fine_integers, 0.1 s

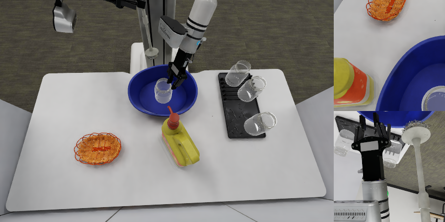R 214 -36 361, -7 94 -34, -96 -16 -25, 15. L 347 55 154, 35 -29 -89, -88 -42 -21, 26. Camera 648 13 650, -36 3 -93, 4 100 2
21384,-3633,36084,-16613,11710,9060,1489,34681,5499,15443,25029,-16576,7216,2618

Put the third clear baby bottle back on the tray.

21374,-3611,36109,-16616,11698,9067,0,35066,4254,14635,24964,-16597,7239,2732
